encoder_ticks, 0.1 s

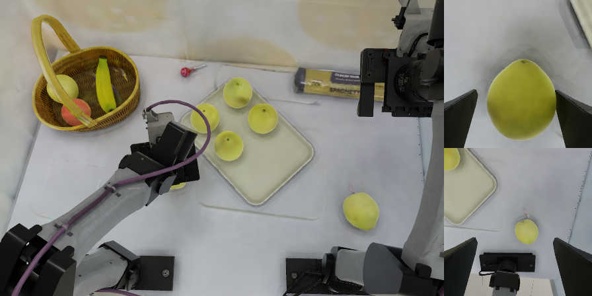R joints -10 86 110 -88 -5 -8, 272 -270 310, 43 1 -90, -1 -100 -1, 86. L joints -29 76 36 -29 -20 -35, 231 147 42, 47 14 -87, 18 -98 -6, 87. Camera -2 -22 885, 33 5 -94, 2 -100 -5
1935,3032,3294,1043,1996,1953,86,1719,2915,2461,1717,1817,1652,87

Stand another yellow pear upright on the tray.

1935,3032,3294,1043,1996,1953,87,1771,3008,2560,1634,1955,1743,87
